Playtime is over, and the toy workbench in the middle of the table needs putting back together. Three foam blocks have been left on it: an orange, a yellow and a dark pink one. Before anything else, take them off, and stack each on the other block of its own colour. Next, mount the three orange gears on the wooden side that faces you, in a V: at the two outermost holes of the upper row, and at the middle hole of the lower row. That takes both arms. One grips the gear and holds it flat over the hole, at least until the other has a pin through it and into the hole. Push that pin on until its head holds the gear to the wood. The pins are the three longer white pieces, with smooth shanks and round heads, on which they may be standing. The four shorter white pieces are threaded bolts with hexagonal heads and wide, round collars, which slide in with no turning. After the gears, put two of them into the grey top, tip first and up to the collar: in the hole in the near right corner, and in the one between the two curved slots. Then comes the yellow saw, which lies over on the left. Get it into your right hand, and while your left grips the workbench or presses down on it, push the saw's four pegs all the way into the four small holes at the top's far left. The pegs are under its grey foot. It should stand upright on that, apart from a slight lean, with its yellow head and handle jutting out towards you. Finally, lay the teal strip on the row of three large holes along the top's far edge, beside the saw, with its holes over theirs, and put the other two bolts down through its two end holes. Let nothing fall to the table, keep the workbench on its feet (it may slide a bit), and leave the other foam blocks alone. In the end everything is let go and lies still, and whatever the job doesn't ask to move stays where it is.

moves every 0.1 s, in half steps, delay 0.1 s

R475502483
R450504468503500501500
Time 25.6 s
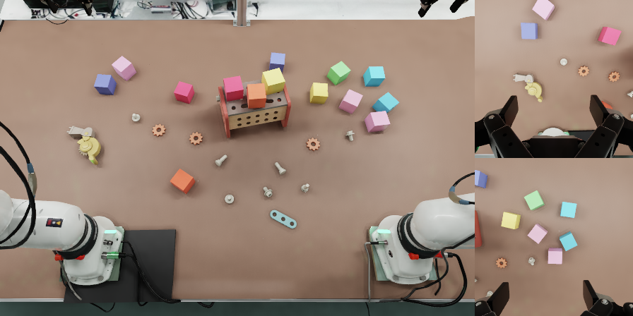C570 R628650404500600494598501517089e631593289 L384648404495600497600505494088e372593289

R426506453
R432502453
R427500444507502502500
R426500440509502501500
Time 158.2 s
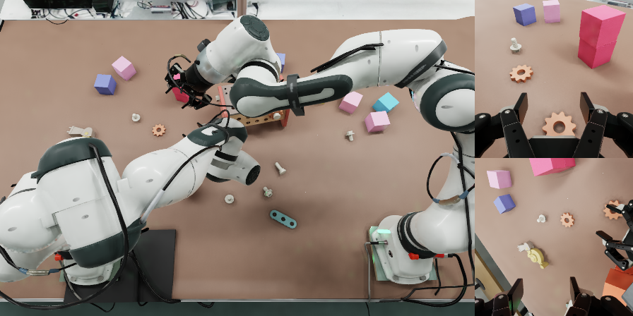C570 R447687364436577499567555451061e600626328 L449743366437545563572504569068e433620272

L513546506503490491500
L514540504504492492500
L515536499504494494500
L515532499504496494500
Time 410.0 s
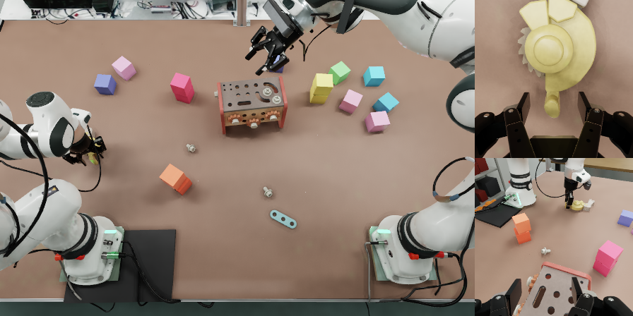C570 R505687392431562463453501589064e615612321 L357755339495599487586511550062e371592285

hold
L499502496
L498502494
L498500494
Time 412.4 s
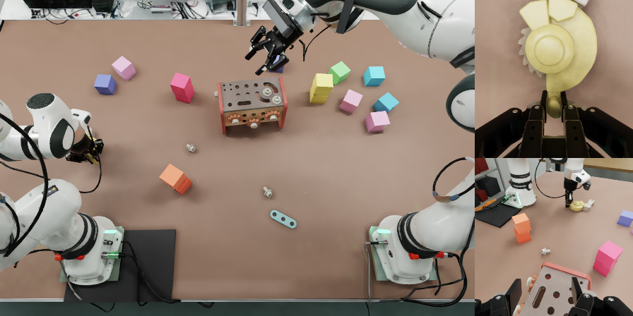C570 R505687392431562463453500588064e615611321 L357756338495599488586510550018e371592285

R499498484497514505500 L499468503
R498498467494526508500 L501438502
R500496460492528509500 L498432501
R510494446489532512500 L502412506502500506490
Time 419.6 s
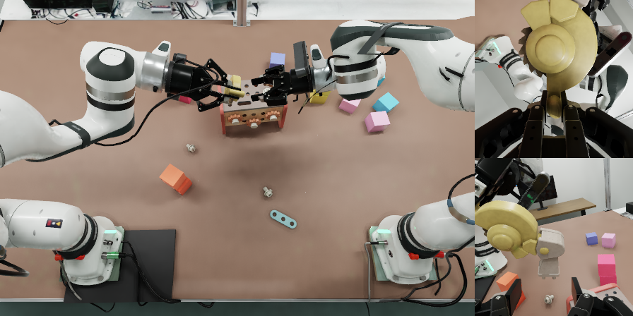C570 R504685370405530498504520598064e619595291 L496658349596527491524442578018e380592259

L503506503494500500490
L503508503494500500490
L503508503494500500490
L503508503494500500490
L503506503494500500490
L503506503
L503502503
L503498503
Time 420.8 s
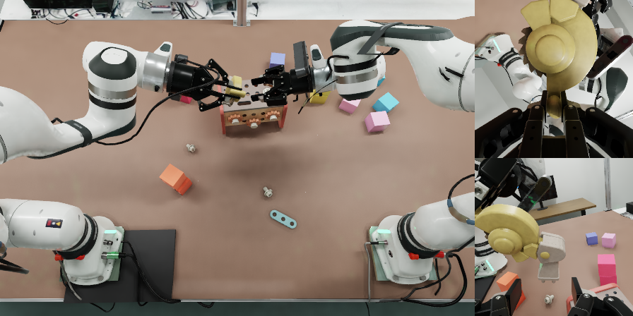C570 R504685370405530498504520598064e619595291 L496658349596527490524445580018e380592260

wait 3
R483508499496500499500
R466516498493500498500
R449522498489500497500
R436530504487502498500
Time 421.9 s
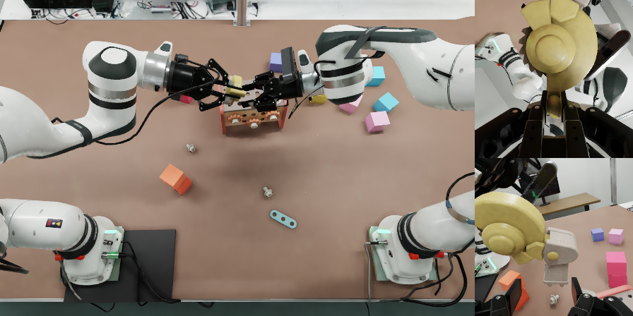C570 R496688366406532496503521598064e617596295 L496658349596527490524445580018e380592260

R450516522490506503500
R454512521492506502500
R456510519492506502500
R461508517494506502500
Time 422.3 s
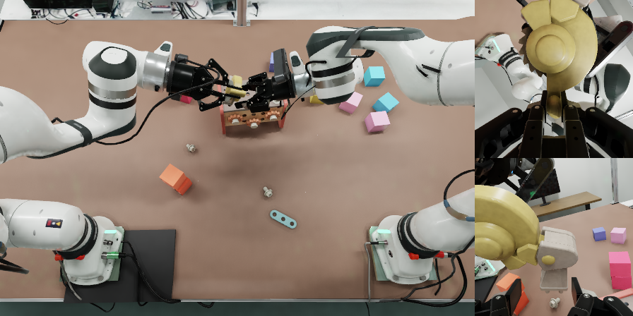C570 R491691366405532495503523597064e616598300 L496658349596527490524445580018e380592260

R464508518494506502500
R464510518494506502500
R462510519494506502500
R466510517495504504500
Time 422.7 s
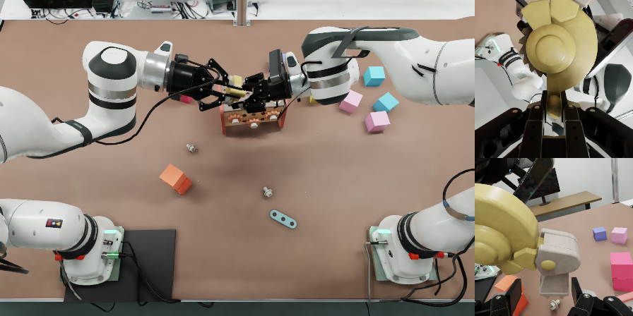C570 R489691366406533495503523597064e615599301 L496658349596527490524445580018e380592260

R470508518495504504500
R475508519495506504500
R479506519495506504500
R479506519495506504500
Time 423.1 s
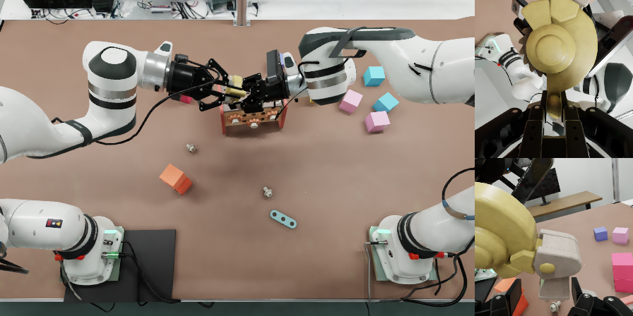C570 R487692366406532495503524597064e614600303 L496658349596527490524445580018e380592260

R480504517497504503500
R482504516
R487504513
R495502510
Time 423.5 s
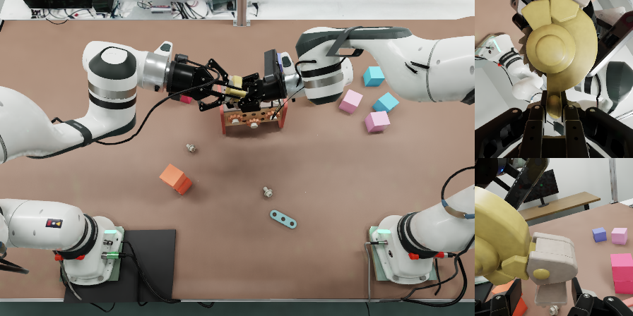C570 R485692368405532496504525597064e614601305 L496658349596527490524445580018e380592260

R500500506
R505498503
R506496500
R505496496
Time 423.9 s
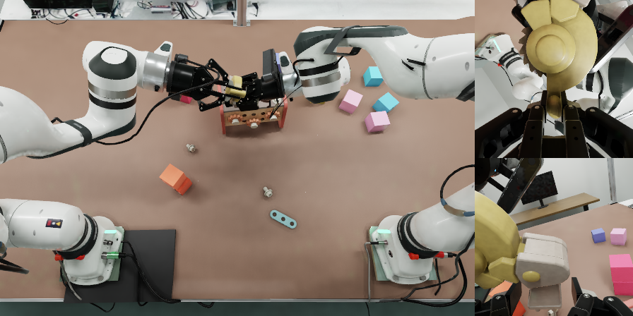C570 R484693369405531496504526597064e613602306 L496658349596527490524445580018e380592260

R504496494
R504498494
R504498494
R505498496
R505498496
R505498496
R505498496
R505498496
R505498496
R505500496
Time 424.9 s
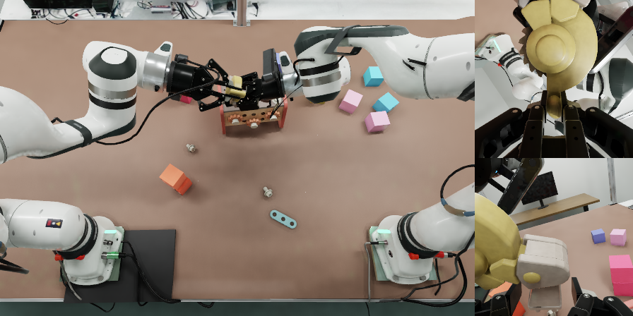C570 R484692369405531496504525597064e614602306 L496659349596527490524445580018e380592260

R503500497
hold
hold
hold
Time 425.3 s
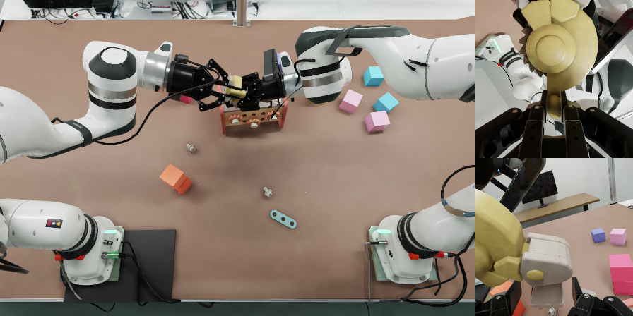C570 R485692368405531496504525597064e614602305 L496659349596527490524445580018e380592260

hold
R498498501498500501460
R498500501498500501460
R498500501498500501460
R498500501498500501460
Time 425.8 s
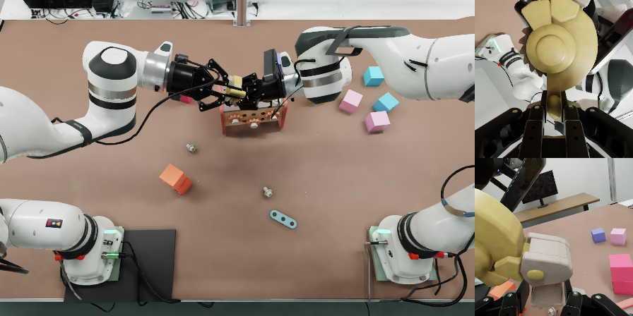C570 R485692368405531496504525597042e614602305 L496659349596527490524445580018e380592260

R498500501498500501462
R498500501498500501462
R498500501498500501462
hold
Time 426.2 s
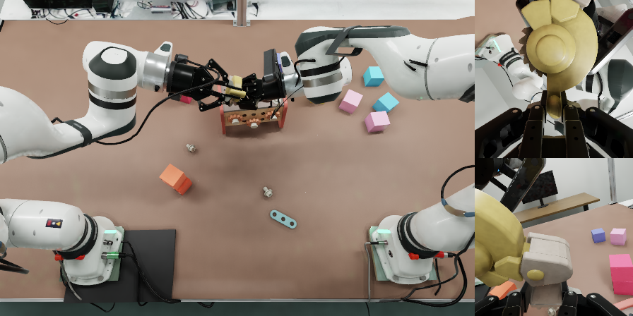C570 R485692368405531496504525597038e614602305 L496659349596527490524445580018e380592260

hold
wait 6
L498500501500500500540
L498500501500500500540
L498500501500500500540
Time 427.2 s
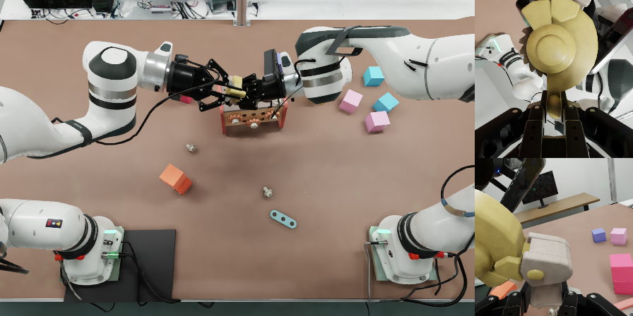C570 R485692368405531496504526597038e614602305 L496659349596527490524445580023e380592260

L498500501500500500532
L498500501500500500520
L498500501500500500509
hold
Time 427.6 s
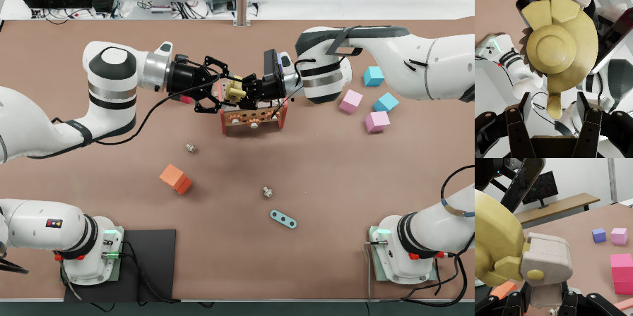C570 R485692368405531496504526596038e614602306 L496659349596527490524445580060e380592260

hold
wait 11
L472492503
L443484506
L442482504
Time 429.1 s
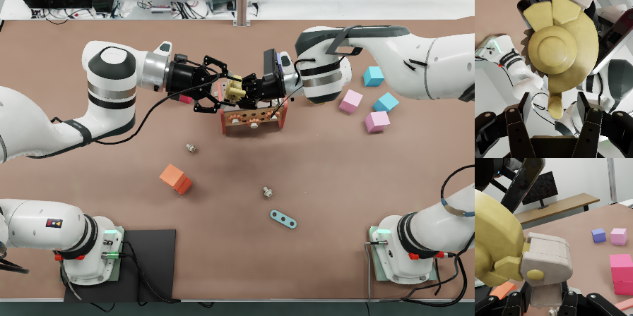C570 R485692369405531496504526596038e614602306 L494659350596527490524445580061e379592260

L427478501498498501500
L418480495494498502500
L426482492
L420494492491498505500
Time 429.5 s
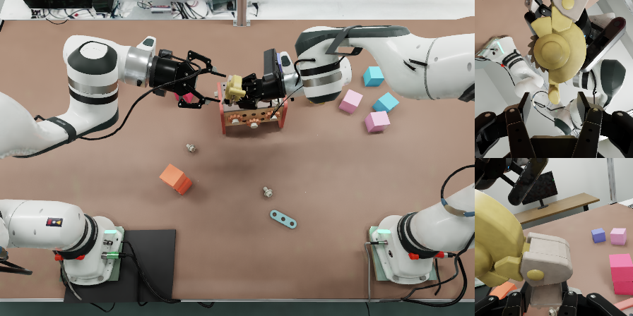C570 R485692369405531496504526596038e614602306 L483657352596528490524446580061e378592256

L416508494486496509500
L418516493484494509500
L427534503478492511500
L438550510475490514500
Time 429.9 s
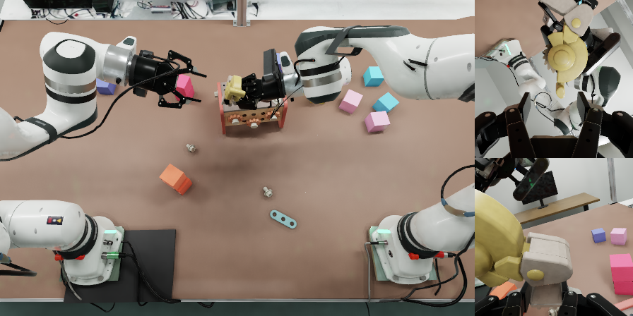C570 R484692369405531496504526596038e614602306 L470660353594533491525453585061e378593252

L451560516474490517500
R500512521508498491490 L466568526473488515500
R499524542513494483490 L479576538473488515500
R494534561516492478490 L491586549473488515500
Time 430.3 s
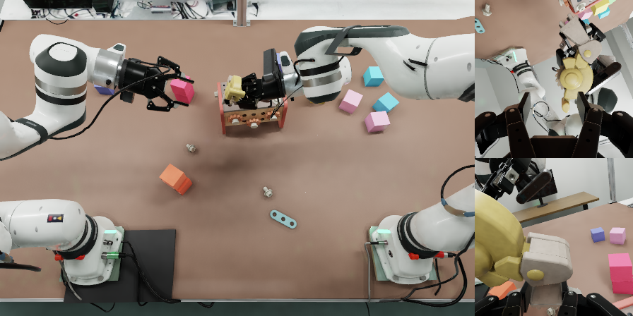C570 R485694370406535496504522598038e613603307 L462669355591540493523466591061e378592254

R489538571515490474490 L503594556474488517460
R487542576513490475490 L513594561475488514460
R487544576513490475490 L519590565475488514460
R486546574511490475490 L529586569477490514460
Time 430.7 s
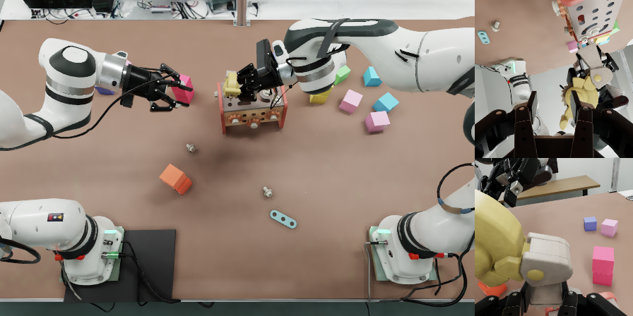C570 R485699381412548495500510599038e611607312 L460683361588548494518478596030e378591264

R488546573511490475490 L536584570478490511470
R488546573511488475490 L541582573478490511481
R487546565510490478490 L548582571480490509495
R488546559506492481490 L554580571482492508500
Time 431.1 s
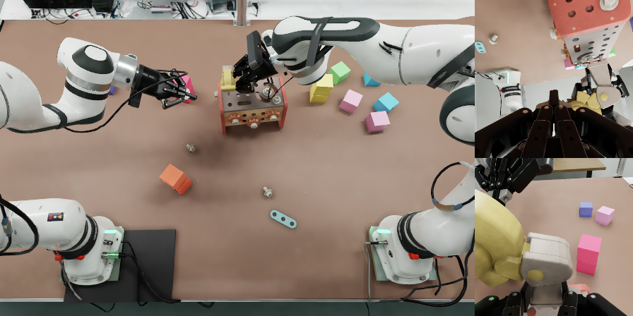C570 R484706391420560494494502600038e606613318 L463695369584554495513489598001e378592278

R489546550505492482490 L560576569483492507500
R492544534502494487490 L565574563485492505500
R494538521498496492490 L567568556487494504500
R497534509494498496490 L564562547489496504500
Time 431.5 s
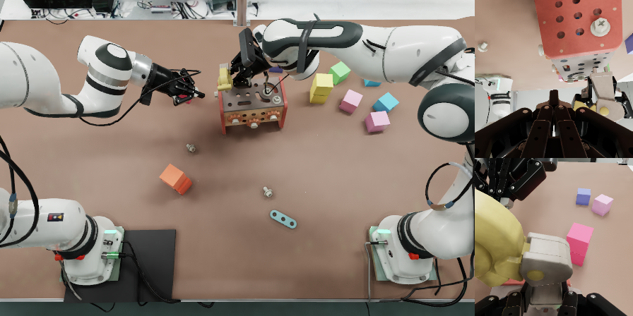C570 R483713398425566494490497599038e602618322 L468705377582557495509495599001e378595293

R500526506494500496490 L556550536492496502500
R503514501495500497490 L552540529494496500500
R502506499 L547534521
L545528515
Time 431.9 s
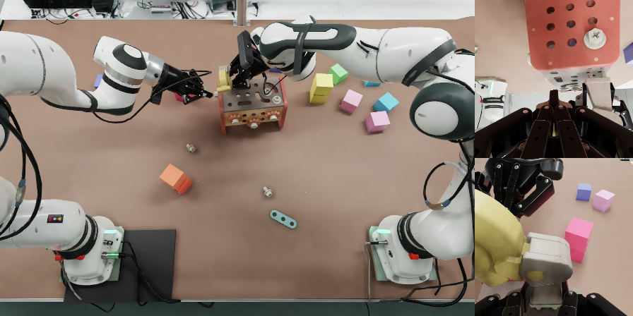C570 R483716399425566494489498599038e601620324 L473711381581558495508498600001e379598302

L542524512
L539522510
R503502497 L537522511
R503502497 L537522511496498499500
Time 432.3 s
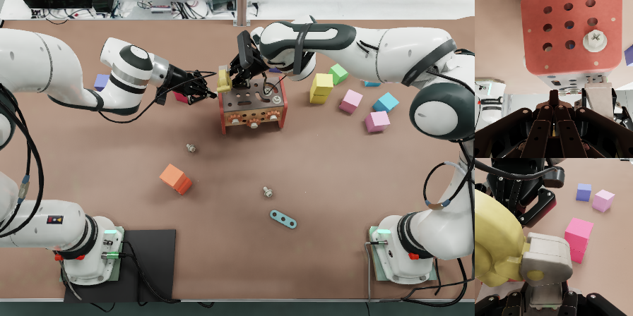C570 R483716399425566494489498599038e601620324 L476713382581558495508498600001e379600305

L537524511
L532520508
L530518507
L525514507
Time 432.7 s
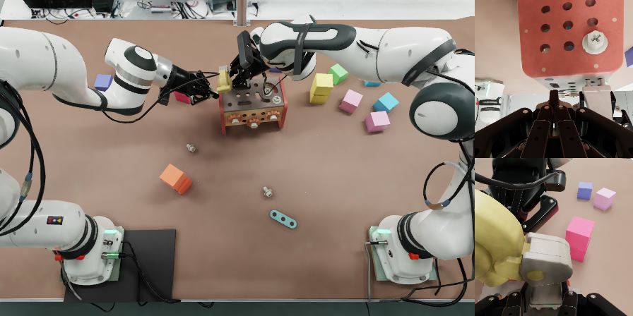C570 R483716398426567493490499599038e601620324 L477714383581558495507499600001e380601307

L523512505
L520510504
L520510504
L520510504
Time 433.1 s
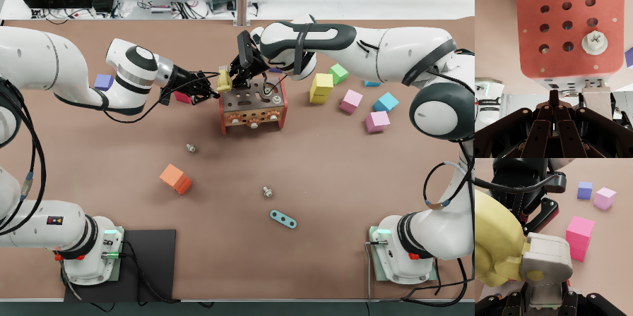C570 R483716398426567492490500599038e601620324 L478715383581558495507499600001e380601308

L516508503
L508506504
L501502502
hold
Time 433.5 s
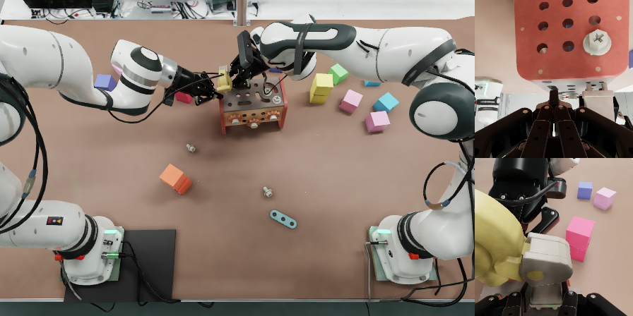C570 R483716398426567492490500599038e601620324 L481717384581558494507500600001e380603310

L496496499
L495496497
L495496497
L495496497
L495496497
L495496497
L495496497
L495496497
L495496497
L497496497
L496498495
